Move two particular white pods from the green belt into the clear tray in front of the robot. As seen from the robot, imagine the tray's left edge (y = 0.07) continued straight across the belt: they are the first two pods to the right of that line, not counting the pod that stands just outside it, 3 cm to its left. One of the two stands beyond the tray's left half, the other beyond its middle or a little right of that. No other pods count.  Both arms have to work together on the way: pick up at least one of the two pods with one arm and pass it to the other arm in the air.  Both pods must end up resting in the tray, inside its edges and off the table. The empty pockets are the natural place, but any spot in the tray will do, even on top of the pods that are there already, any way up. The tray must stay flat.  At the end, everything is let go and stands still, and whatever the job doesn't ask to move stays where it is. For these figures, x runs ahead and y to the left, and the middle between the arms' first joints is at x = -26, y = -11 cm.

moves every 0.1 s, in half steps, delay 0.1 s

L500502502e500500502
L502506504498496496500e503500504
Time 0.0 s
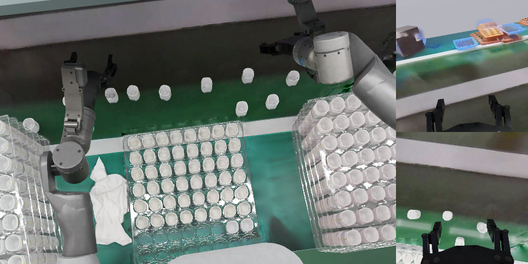C575 R545735367482583553595501531072e614681276 L441731357504523597600503495072e444730214

L503512508495492489500e507500511
L510520513492488485500e510500517
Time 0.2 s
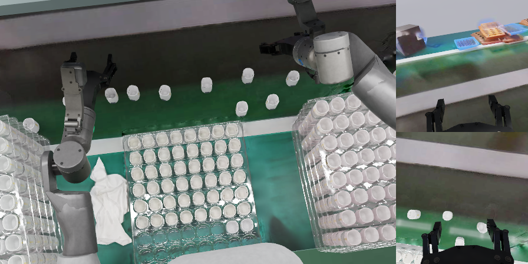C575 R545735367482583553595501531072e614681276 L440732358503524597600501497072e444730215

L514528516488486482500e511500524
L522538515484484480500e515500528
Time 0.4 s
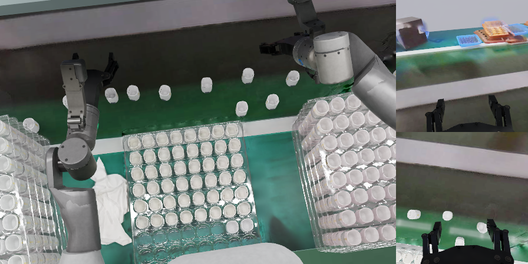C575 R545735367482583553595501531072e614681276 L441734359499527596600495502072e446730216

L527544513480484480500e519500530
L539552509476486481500e520498535
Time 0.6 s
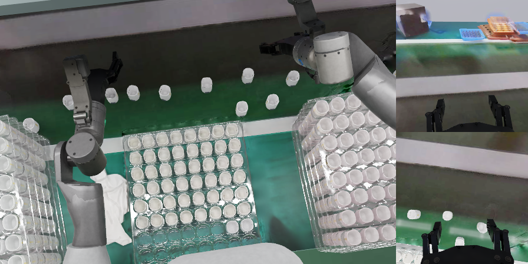C575 R545735367482583553595501531072e614681276 L443739360496533594599488509072e447730219

L546556503472486483500e520496537
L557558497469488486500e520496539
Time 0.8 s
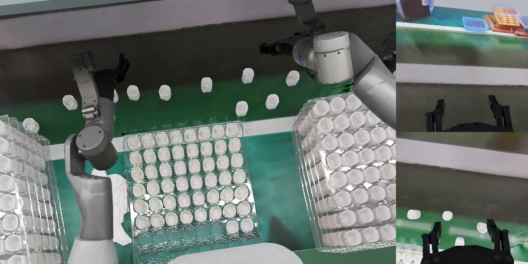C575 R545735367482583553595501531072e614681276 L446745360493543590597482516072e449730222

L563556491467492488500e522494539
L570556484467496492500e524492539
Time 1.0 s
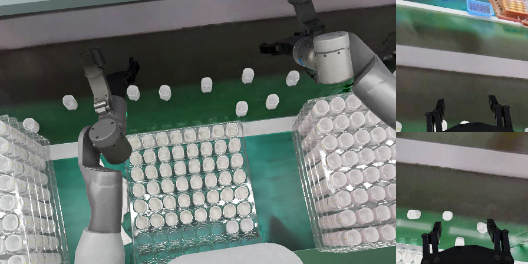C575 R545735367482583553595501531072e614681276 L452751359491553584595479523072e451729226

L571550478466498496500e522492539
L572542472466500500500e522490537
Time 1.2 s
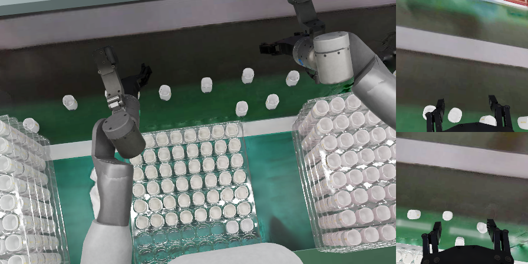C575 R545735367482583553595501531072e614681276 L459757357491564576594480527072e453729230

L566532470467504504500e522488537
L560524469471508507500e520488533
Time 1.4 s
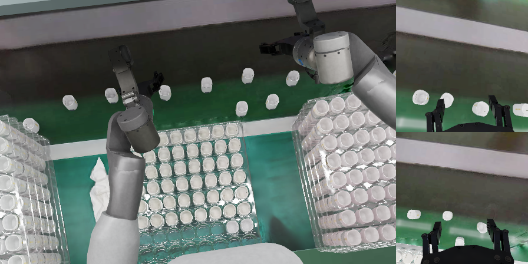C575 R545735367482583553595501531072e614681276 L465762354491573568594484530072e455728233

L552518470475508509500e519490530
L546510473479510510500e517490528
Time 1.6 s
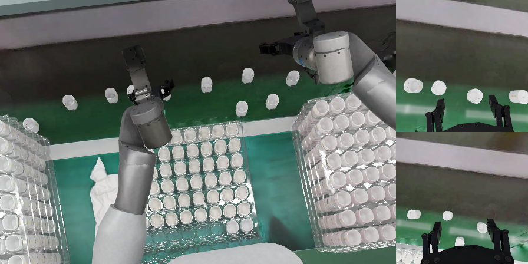C575 R545735367482583553595501531072e614681276 L471764350491580560595489529072e457727236

L539506478481510510500e513490524
L526502483485508510500e512490522
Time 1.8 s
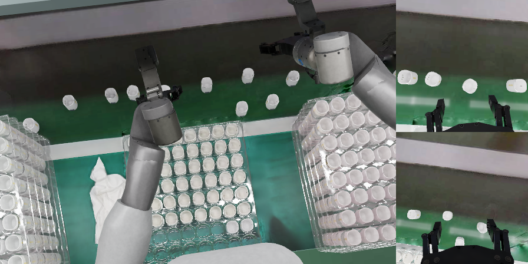C575 R545735367482583553595501531072e614681276 L475765347490584554596494526072e459726239

L520498488491506507500e509494513
L513498493496504503500e505496507
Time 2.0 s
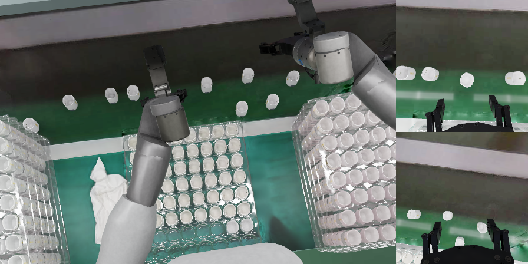C575 R545735367482583553595501531072e614681276 L477766345489586550597499524072e460725241

L506500499e502498504
hold
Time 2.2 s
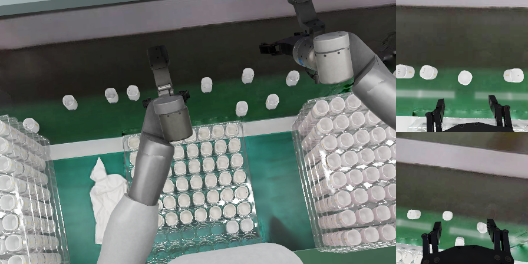C575 R545735367482583553595501531072e614681276 L478765345488586549597500523072e460725241

hold
hold
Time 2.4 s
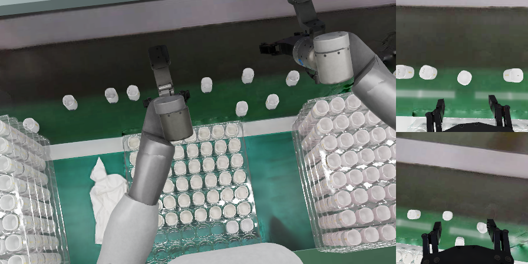C575 R545735367482583553595501531072e614681276 L479765345488586549597500523072e460725241

hold
L499514508500500500474
L498528516500500500474
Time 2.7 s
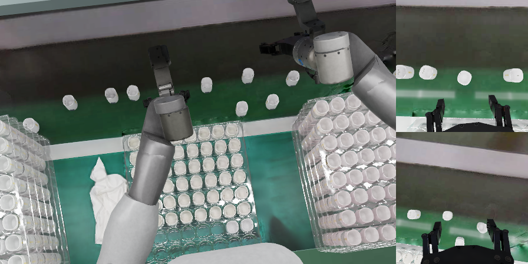C575 R545735367482583553595501531072e614681276 L479766345489586549597500523068e460725242

L494538519500500502483
L493538521e460486527
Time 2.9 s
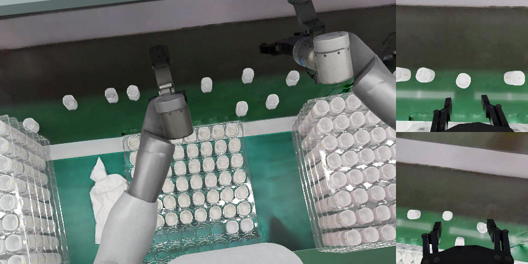C575 R545735367482583553595501531072e614681276 L479769347489586549597500523048e458724243

L493540521e458484531
L485538524
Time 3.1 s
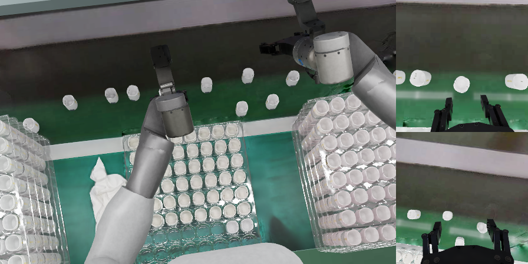C575 R545735367482583553595501531072e614681276 L479773349489587549597499523047e455723245

L491536521
L491534521
